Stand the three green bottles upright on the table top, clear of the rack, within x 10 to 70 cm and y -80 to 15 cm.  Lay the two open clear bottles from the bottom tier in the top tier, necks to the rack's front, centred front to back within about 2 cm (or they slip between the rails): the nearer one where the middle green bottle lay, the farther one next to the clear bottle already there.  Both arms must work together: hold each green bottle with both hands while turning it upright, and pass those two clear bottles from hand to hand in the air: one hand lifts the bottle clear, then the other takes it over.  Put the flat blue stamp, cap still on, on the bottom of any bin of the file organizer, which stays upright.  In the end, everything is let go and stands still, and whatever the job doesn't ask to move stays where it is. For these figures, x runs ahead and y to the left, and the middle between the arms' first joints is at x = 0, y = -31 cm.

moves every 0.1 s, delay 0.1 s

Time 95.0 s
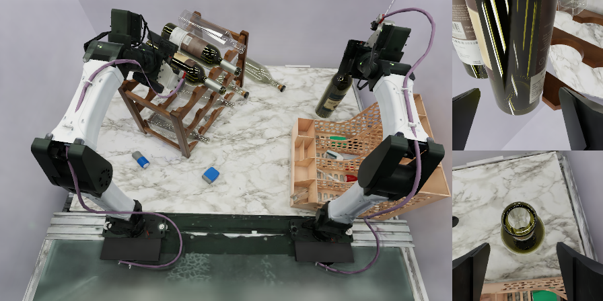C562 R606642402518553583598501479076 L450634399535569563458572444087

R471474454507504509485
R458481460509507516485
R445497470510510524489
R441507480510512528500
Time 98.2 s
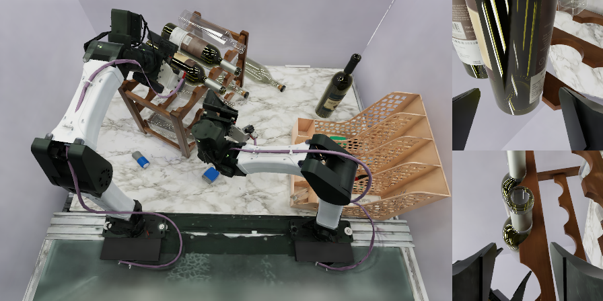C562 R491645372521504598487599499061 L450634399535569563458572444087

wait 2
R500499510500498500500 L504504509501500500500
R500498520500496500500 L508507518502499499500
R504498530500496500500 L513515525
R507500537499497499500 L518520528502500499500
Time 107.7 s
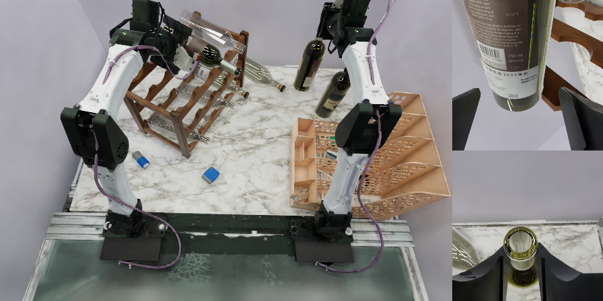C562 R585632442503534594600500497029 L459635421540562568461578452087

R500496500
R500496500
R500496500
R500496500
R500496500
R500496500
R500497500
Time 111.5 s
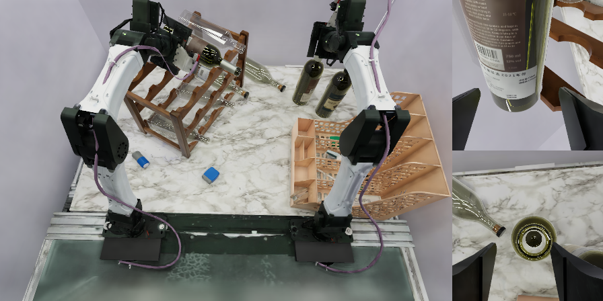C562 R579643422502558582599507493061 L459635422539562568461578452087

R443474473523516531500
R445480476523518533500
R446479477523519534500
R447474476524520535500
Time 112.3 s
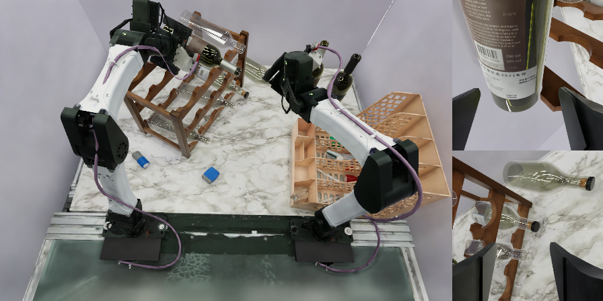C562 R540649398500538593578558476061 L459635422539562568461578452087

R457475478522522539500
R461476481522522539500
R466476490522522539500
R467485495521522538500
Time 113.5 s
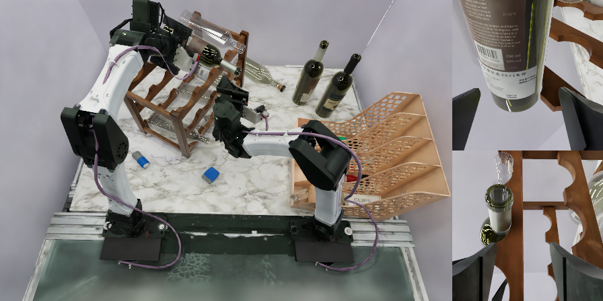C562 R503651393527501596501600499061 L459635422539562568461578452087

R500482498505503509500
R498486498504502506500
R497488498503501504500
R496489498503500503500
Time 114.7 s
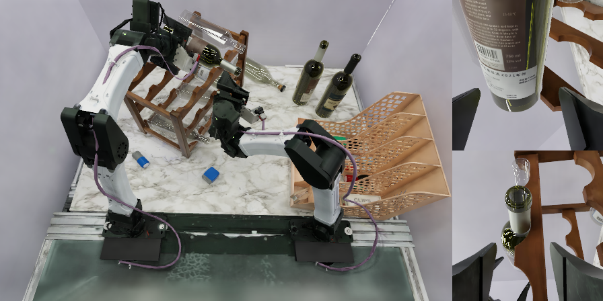C562 R503646393531497595491599506061 L459635422539562568461578452087

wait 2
R501500510499498500500 L505503508
R502501519499496499500 L509506516501499499500
R507500530498497499500 L515513523
R512501537498498499500 L520522526498500499500
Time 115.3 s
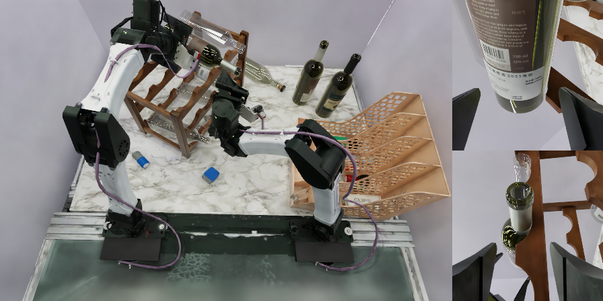C562 R502645394529497596491599506061 L460635424539560569462579453087

R518501538499500500500 L521523523
R519501534499501500500 L524519519498502499500
R512502522499500500460 L520512509499502500460
R506502513499499501460 L514503503500501499460
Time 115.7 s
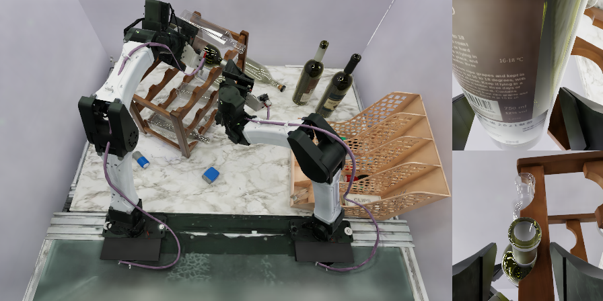C562 R507644404531497595492600506055 L463642432539562568462578451082

R502502506500499501460 L510500499500501499460
R501501504500499501473 L508502498499501500460
R501501504500499500473 L508502498499501500460
R501501504500499500473 L508502498499501500460
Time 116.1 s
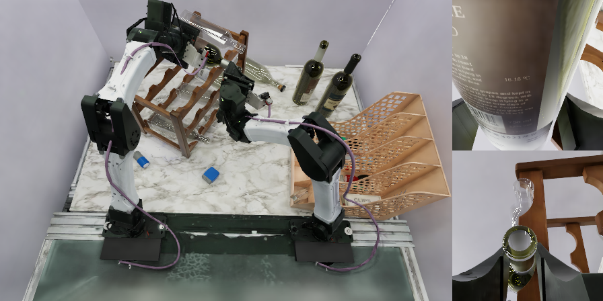C562 R508645406531498595491599505028 L464642433539561569462579451074

R502489503501499498490 L509493497500502498490
R504478502501499495490 L510485496500502495490
R505464500502500493490 L511475496501502493490
R506452498503500491490 L513465494503503490490
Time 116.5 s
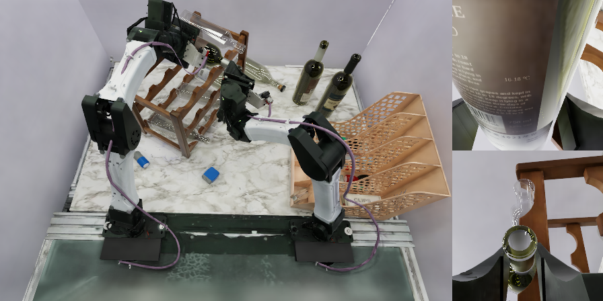C562 R508644407531497595493600505028 L464642433538562569463578450074

R509443495503499489490 L516457492504503488490
R511436491503498488490 L520452489505504487490
R521433487502497486490 L531452484504504485490
R531434484501496485490 L541455481504503483490
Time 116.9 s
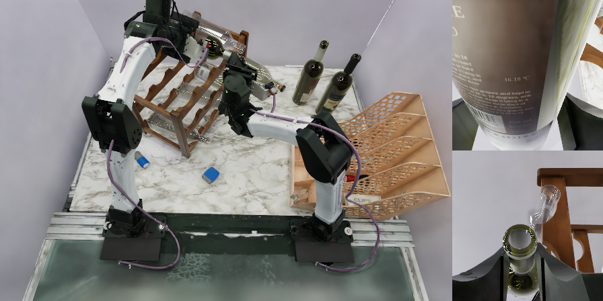C562 R511634407532494595501600506028 L466636433542559569471581449074

R546435480500495483490 L555460474503501481490
R557437475500494483490 L567461468503501480490
R562434471500492483490 L572457463503500480490
R561433470500491484490 L571454461504498480490
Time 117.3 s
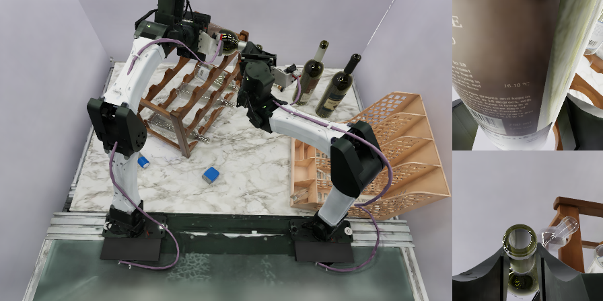C562 R524621403529494596520598500028 L480633428549555567487581443074

R558434471500489483490 L570454461505497479490
R557438473500489483490 L569458462505496479490
R550445477500488481490 L566468466505496477490
R544449481499488479490 L563474470505495475490
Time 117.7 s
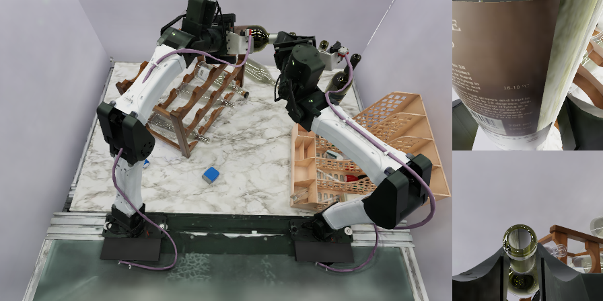C562 R544607396521496598540592495028 L502630417555549568507578438074

R533455487499488477490 L555480476505494473490
R526458490500488477490 L550482480506493473490
R519468492500489475490 L548492484505494472490
R514472494500489475490 L544495488505493472490
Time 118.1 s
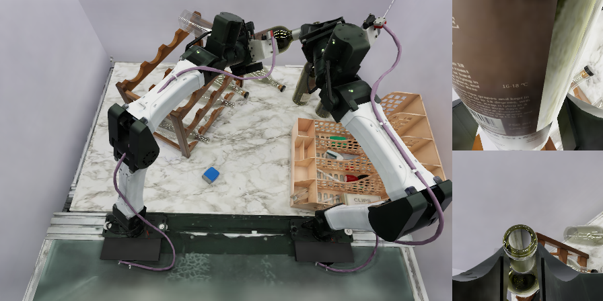C562 R556601395512502599561579491028 L520634409559540570531569434074

R507474498501489475490 L540494492507492472490
R502475502502488475490 L536494496507491471490
R497483506502488474490 L534499501507491471490
R496491508501489473490 L535506503506491471490
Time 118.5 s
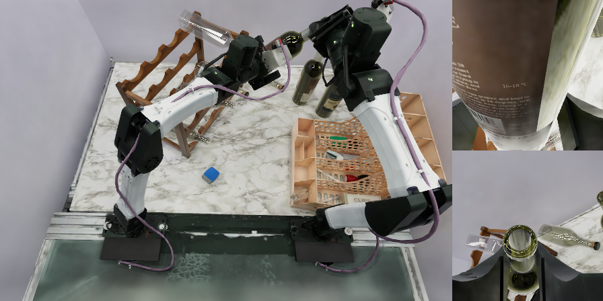C562 R560599395503508600579561492028 L532641405562529573552554434074

R494498510500489473490 L534511505505491470490
R491501511499489472490 L533512505504491470490
R488503511499489472490 L530511506504490470490
R487504511500489472490 L529509507504489470490
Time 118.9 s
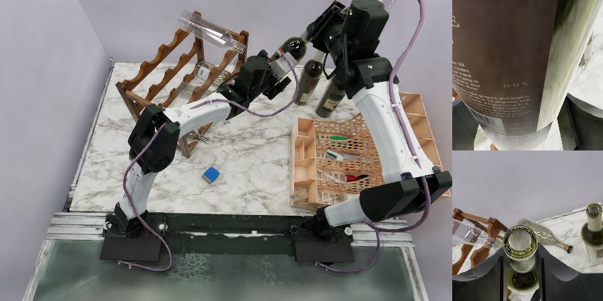C562 R560603400498516599592539496028 L543652405561518577570534437074

R487506509500489473490 L527508507504489471490
R486507508500490473490 L525506508504489472490
R486502506501491477490 L519498509505490475490
R487495504503492480490 L514490510506490479490
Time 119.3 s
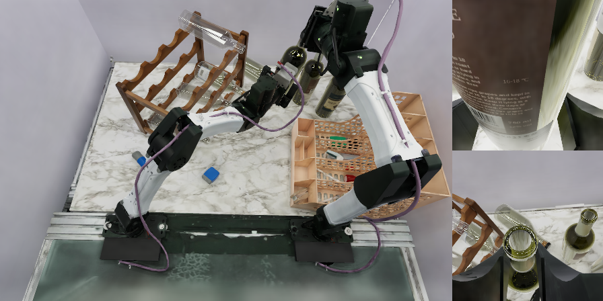C562 R558612406494525596599515503028 L554663405557508581581510442074

R490487499505494487490 L505481509507492486515
R493481496506496492490 L500475507508494491515
R495478494506497495490 L495472506508496495515
R497472497509499499490 L494476506507496496500
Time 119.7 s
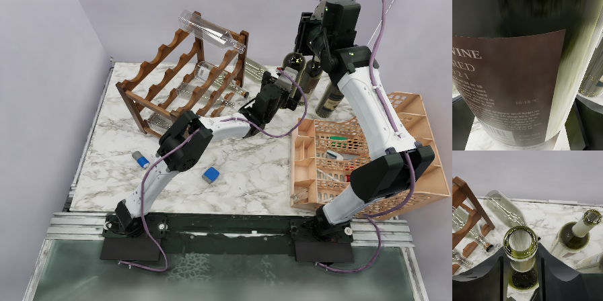C562 R556618406491533594600502509028 L558665405554501584584500446087

R499465499512500500490 L492480507505496498500
R500460501514501501490 L492481507505496498500
R501459501514502502490 L492484507504497498500
R502461501513502502490 L487487495503497498500
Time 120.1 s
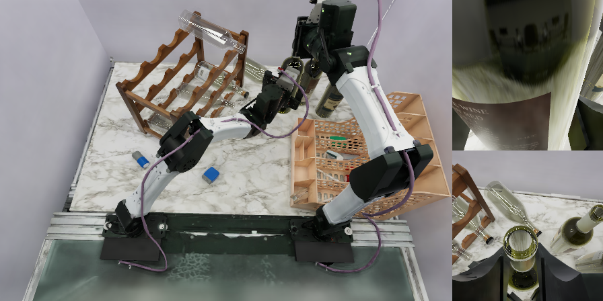C562 R554619405489535593599500512028 L559663405554498584584501446088

R504465501512503503490 L482493482
R505474504513500503490 L471497461499499498500
R509482506514499503490 L464497444498500496500
R515498508513498502490 L464487445494499487500
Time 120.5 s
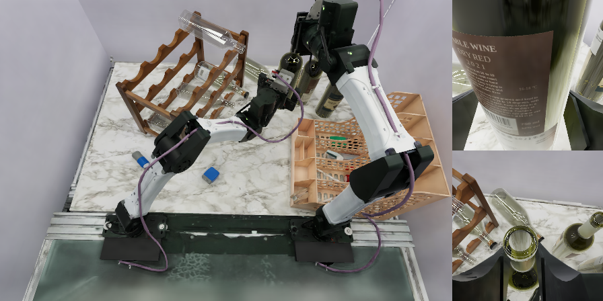C562 R553615405488530595599501513028 L552662400551496586586500449088

R522518509509498501490 L471475450492500477500
R522534511504498501490 L480468462489500469500
R517541511502496501490 L483471469487500466500
R512539508500496502490 L485476473485501465500
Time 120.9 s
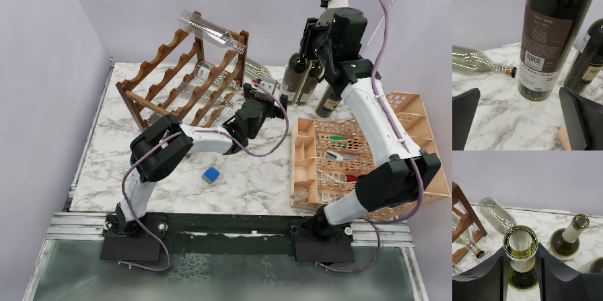C562 R561620406491524597599498510028 L542655388547491588586482452088

R511534505500497503490 L486483473484502466500
R506517503502497504490 L487487472483503466500
R501504502504497504490 L487486471482503466500
R497496501505497504490 L488485471482503466500
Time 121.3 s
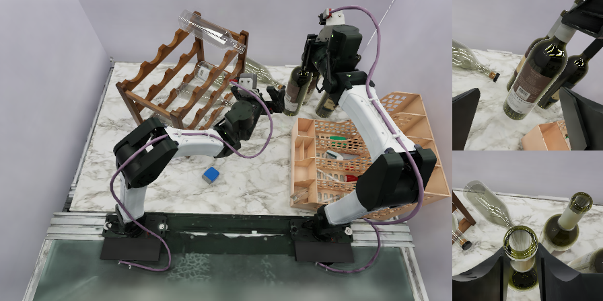C562 R566632407492529595600497510028 L537647384541487590578454458088

R496494501505496504490 L487486471482503467500
R496496500504497504490 L487490472482503468500
R496501500502497503490 L486496473481503470500
R497503500501498503490 L487500474481503471500
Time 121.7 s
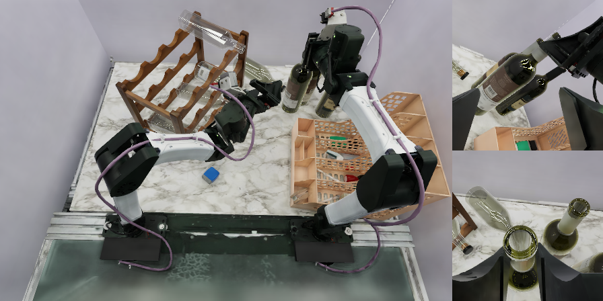C562 R565630408490525596599498511028 L531635377535483592552422466088

R498503501500498503490 L487502474480503471500
L487502474480503471500
L487503475480504472500
L487504475480503472500
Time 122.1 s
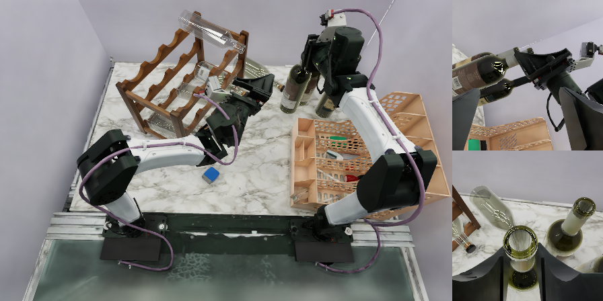C562 R565631408488525596599499513028 L526626371530484594523405477088

L488505476480503473500
L489508477480503475500
L490511479481503476500
L492516483483503482500
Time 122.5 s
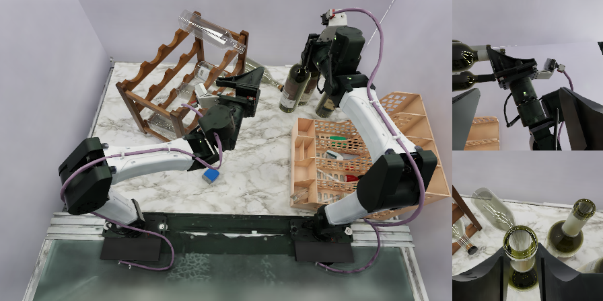C562 R565630408487524596599500513028 L521618366526486595494401487088

L495521486485503487500
L500527490487504495500
L503530493490504501500
L505531494492504504500
